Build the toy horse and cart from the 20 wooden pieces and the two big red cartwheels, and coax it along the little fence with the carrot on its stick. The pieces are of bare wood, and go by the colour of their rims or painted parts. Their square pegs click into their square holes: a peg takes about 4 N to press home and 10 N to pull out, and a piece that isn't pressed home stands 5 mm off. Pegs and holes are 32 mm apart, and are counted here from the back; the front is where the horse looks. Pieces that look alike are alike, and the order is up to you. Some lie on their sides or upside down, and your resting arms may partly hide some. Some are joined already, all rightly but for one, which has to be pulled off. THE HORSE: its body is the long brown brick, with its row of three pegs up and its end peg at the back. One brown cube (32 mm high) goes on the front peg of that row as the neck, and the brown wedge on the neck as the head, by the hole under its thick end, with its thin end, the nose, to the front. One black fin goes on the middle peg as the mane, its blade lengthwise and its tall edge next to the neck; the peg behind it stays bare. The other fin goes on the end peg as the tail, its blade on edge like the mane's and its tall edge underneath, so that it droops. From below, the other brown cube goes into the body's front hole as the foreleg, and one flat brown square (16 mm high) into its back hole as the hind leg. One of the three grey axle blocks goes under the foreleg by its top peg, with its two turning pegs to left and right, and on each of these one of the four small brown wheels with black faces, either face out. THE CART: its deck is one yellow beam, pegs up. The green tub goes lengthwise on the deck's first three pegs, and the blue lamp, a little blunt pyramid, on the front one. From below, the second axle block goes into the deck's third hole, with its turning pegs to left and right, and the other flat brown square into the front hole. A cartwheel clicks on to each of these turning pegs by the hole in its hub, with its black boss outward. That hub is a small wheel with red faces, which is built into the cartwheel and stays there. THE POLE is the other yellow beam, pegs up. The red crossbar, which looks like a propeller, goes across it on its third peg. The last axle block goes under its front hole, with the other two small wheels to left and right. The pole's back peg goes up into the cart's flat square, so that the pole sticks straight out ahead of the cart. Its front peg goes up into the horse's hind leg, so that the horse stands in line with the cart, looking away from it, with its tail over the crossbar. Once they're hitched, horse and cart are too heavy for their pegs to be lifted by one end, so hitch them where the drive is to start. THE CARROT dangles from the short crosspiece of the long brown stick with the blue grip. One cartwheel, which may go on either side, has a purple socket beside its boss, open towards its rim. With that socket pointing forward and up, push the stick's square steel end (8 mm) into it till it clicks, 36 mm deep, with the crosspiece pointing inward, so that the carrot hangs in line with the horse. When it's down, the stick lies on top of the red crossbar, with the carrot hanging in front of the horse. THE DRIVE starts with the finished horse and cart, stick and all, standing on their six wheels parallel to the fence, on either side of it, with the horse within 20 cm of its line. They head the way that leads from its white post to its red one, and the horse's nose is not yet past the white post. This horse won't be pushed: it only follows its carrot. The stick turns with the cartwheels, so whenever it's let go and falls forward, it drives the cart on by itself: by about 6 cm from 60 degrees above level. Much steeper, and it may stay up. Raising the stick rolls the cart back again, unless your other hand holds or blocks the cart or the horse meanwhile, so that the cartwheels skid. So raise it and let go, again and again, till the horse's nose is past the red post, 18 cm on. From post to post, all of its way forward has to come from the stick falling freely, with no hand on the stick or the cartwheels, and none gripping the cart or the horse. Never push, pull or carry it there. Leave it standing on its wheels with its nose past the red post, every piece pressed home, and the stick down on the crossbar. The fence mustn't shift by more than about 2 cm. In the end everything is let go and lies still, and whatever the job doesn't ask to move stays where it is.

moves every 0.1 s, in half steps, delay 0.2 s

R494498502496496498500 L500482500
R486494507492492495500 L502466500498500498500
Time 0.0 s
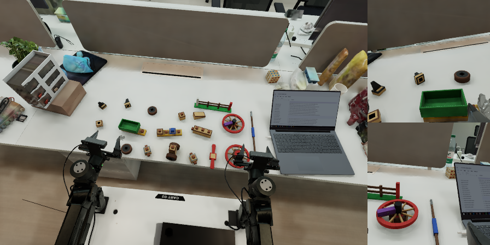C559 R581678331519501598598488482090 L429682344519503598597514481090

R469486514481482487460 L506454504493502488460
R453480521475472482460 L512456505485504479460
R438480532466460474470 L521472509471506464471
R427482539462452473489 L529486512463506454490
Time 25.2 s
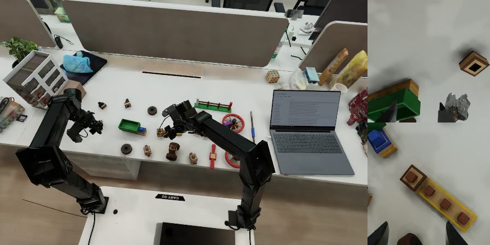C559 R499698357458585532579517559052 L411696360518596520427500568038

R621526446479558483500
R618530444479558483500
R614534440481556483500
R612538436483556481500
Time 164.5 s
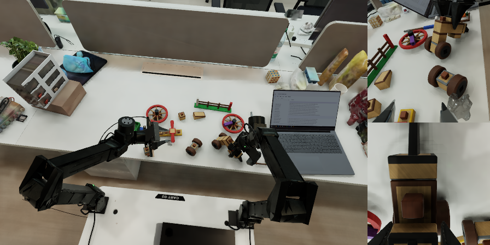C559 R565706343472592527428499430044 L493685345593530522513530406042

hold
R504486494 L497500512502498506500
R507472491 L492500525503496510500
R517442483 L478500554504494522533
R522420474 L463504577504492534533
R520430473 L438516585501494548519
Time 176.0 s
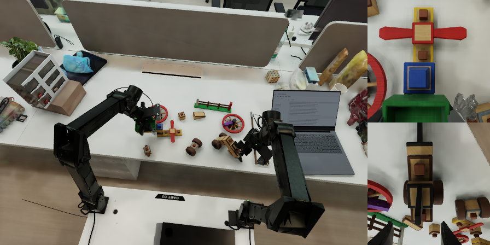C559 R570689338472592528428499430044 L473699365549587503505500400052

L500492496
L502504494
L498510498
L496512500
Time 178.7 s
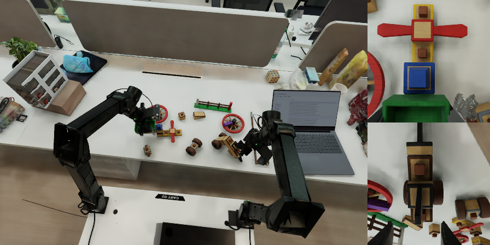C559 R570689338472592528428499430044 L473701365549587502506499400052

L500500500
L500502500
L502504498
L504504498
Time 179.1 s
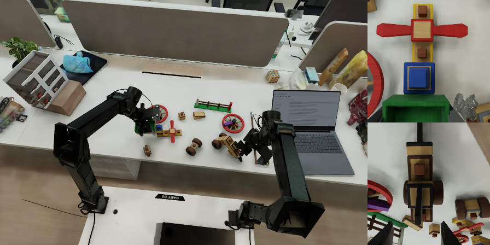C559 R570689338472592528428499430044 L473702365549587502506499400052

L502504502
L498506504
L496512500498500502490
L496520496
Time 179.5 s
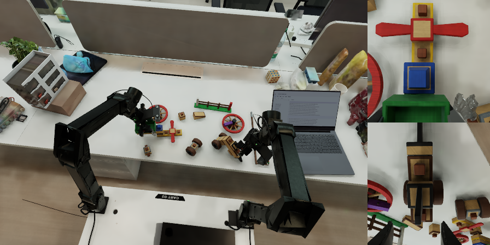C559 R570689338472592528428499430044 L473703365550587502506499400052

L492522495496500506490
L490522495497500510490
L489516493497500508490
L489516493497500508490
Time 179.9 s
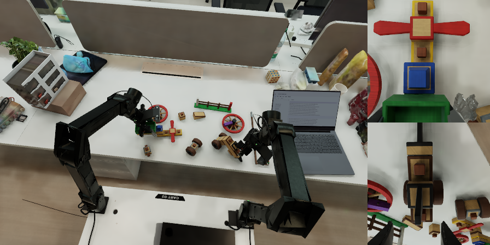C559 R570689338472592528428499430044 L473704365550587502506499400052

L490516495497500508490
L490516495497500508490
L489516493497500508490
L489516493497500508490
L490516495497500508490
L492516495497500508490
L491514493497498508490
L491514493497498508490
L491514493497500508490
L498506496500500504490
L502496500502502500490
R496502500500492496500 L502486500
R490502503500486494500 L500476500
R476506504501472484515 L501468490500496502490
R466510504504462476515 L503464482502494500490
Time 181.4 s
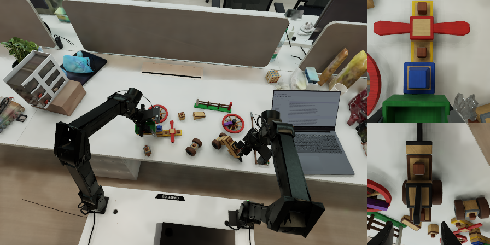C559 R568690338473593526433501426047 L472703365548588502506498400052

R454512505508448469508 L497464454502484498490
R450512507510440465500 L491466432502476498490
R446512508509438463500 L488472421502468498490
R444508508511438463500 L487478423504464496490
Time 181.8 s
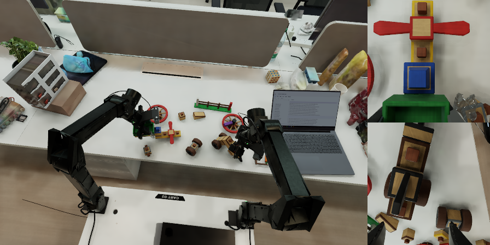C559 R557692339481596521464513408058 L470698353546588506516499401052

R442506506514436465500 L486488443502470496490
R442504504516436465500 L490494467504478496490
R440502500518436465500 L495498490504486496490
R438500498518438465500 L500500502504492496490
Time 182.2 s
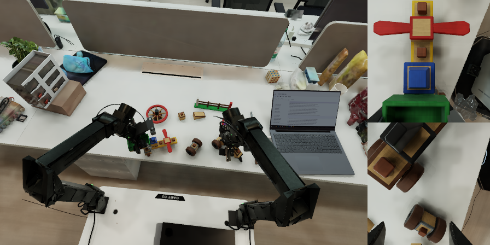C559 R546693338491597522503523403058 L467697342545588513531498405052

R435496494520438465500 L507500508504498496490
R433494493522438466500 L508500505
R431490489524438466500 L508498505
R429490487524438466500 L508498503
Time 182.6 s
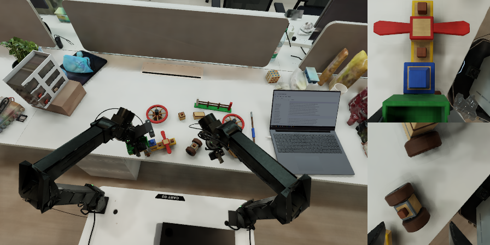C559 R532693336500595531548527416058 L467699341545588514533498406052

R426486479526438466500 L508494505
R426484475528438468500 L506492506
R426480467530440468500 L506492506
R423480465530440468500 L505492508
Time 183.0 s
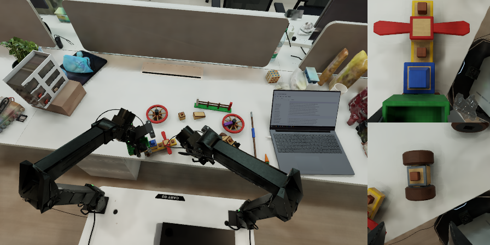C559 R517692330502590544582524448058 L467699341545588514533498406052

R425478455532440470500 L505492508
R424474449534442472500 L504492506
R434472448534448474500 L502494504
R443474452531454478500 L502494502
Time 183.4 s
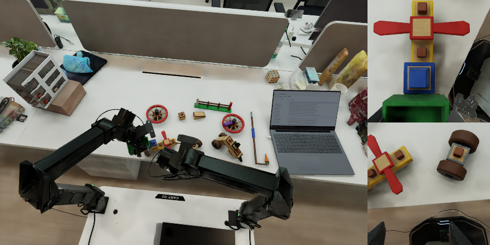C559 R501689320496580559599512490058 L468699342546588515533499406052

R462478471525470484500 L502496502
R475484484517482491500
R492488497512492495500
R496490502508498499500
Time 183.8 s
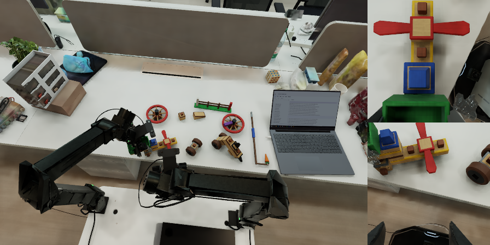C559 R492686311489573567599501514058 L468699342546587516533499406052

R501492508506500500500
R500492506
R500492506
R502492506
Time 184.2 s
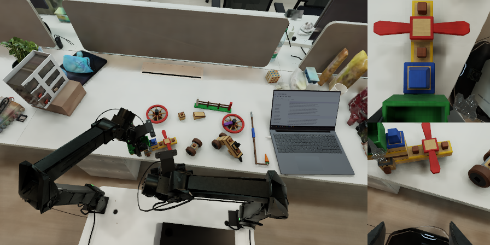C559 R492686311489572568599500516058 L468698342546587516533499406052

R500494506
R500496504
hold
hold
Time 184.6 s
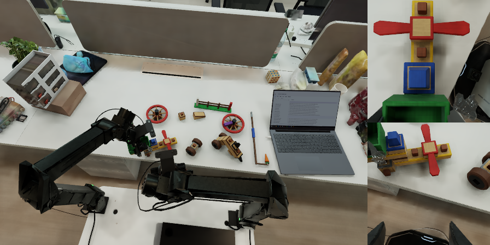C559 R492686312489571569599500516058 L468698342546587516533499406052

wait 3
L496502496500502500490
L492504495
L492506495
L496510496
L496510496
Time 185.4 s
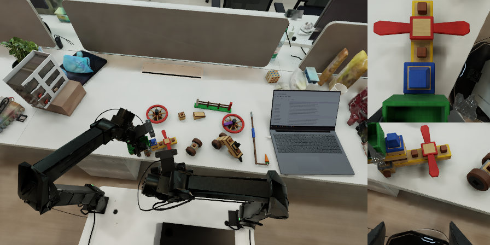C559 R492685312489571570599500516058 L467698342546587516534499406052

L494512496
L494512496
L494508496
L496506498
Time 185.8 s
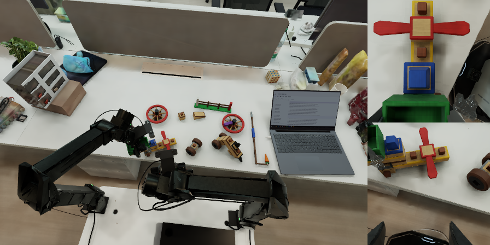C559 R492685312489571570599500516058 L467700341546587516534499406052

L498508498
L498508498
L498510496
L498510496
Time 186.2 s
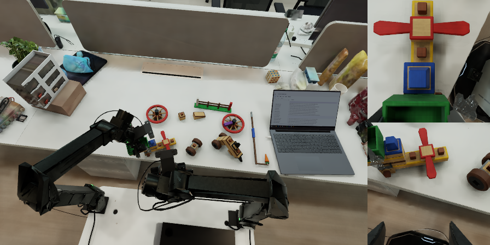C559 R492685312489571570599500516058 L466700341546587516534499406052

L498512498
L500510496
L500512496
L498514496
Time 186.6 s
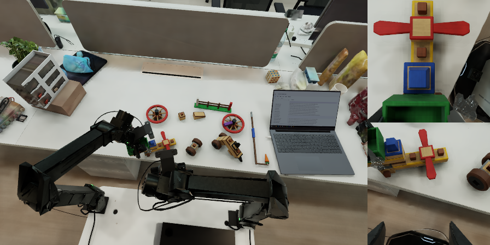C559 R492685312489571570599500516058 L467701341547587516534499406052

L494514500
L489524493496500504490
L485534487493500509490
L479540483491500513490
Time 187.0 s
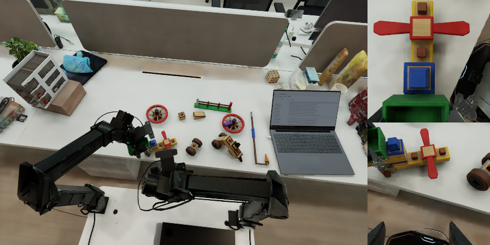C559 R492685312489571570599500516058 L467701342549586517533500406052

L474544478489498517490
L474544478489498517490
L476542478487498517490
L476542478487498517490
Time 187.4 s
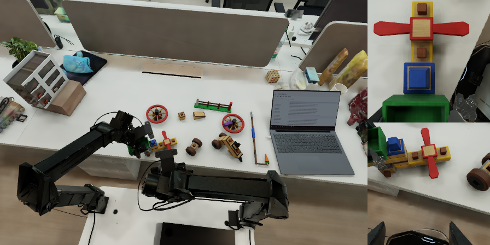C559 R492685312489571570599500516058 L467701342550585517533500406052

L476540478487498517490
L474540478487498517490
L474540478487500515490
L474540478489500515490
L474540478489498517490
L474542478487498517490
L474542478487498517490
